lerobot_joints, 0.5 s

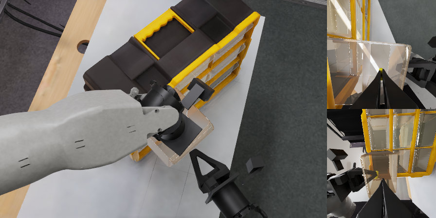R joints 32 -20 26 124 -95 13 4, 377 -41 252, 94 33 -1, -3 5 -100, 0. L joints 83 39 -104 -119 121 54 -43, 422 -12 279, 7 -21 -98, -84 -54 5, 4. Camera 171 87 1077, 36 -10 -93, -27 -96 0
{"right_j1.pos": 32.2, "right_j2.pos": -20.4, "right_j3.pos": 26.3, "right_j4.pos": 123.9, "right_j5.pos": -95.4, "right_j6.pos": 12.6, "right_j7.pos": 3.9, "right_grip.pos": 0, "left_j1.pos": 82.5, "left_j2.pos": 38.7, "left_j3.pos": -104.3, "left_j4.pos": -118.9, "left_j5.pos": 121.2, "left_j6.pos": 53.7, "left_j7.pos": -42.8, "left_grip.pos": 5}

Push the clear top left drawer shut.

{"right_j1.pos": 32.2, "right_j2.pos": -20.4, "right_j3.pos": 26.3, "right_j4.pos": 123.9, "right_j5.pos": -95.4, "right_j6.pos": 12.6, "right_j7.pos": 3.9, "right_grip.pos": 0, "left_j1.pos": 83.0, "left_j2.pos": 36.1, "left_j3.pos": -107.8, "left_j4.pos": -115.6, "left_j5.pos": 116.1, "left_j6.pos": 54.4, "left_j7.pos": -37.7, "left_grip.pos": 22}
